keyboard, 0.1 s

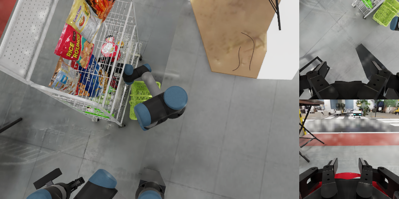R -411 1663 625, -94 25 24, 25 1 97, 42. L -318 1001 -152, 0 100 0, 84 0 54, 85. Camera 1297, 0 98 21, 100 0 0

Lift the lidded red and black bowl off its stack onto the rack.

R> f1
